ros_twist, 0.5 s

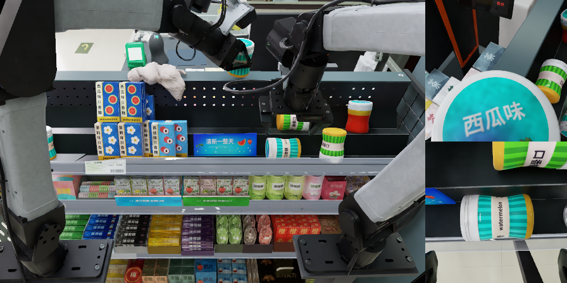R 238 -190 110, 13 -1 -99, -4 -100 1, 94. L 380 -90 205, 38 -71 -60, -88 -48 1, 48. Camera -244 -3 551, 71 -3 -70, -3 -100 1

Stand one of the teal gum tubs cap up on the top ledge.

right_twist: {linear: {x: 0.005, y: 0.000, z: -0.021}, angular: {x: 0.01, y: -0.01, z: 0.00}}
right_gripper: {position: 0.094}
left_twist: {linear: {x: 0.008, y: -0.018, z: -0.007}, angular: {x: 0.00, y: 0.01, z: 0.00}}
left_gripper: {position: 0.037}
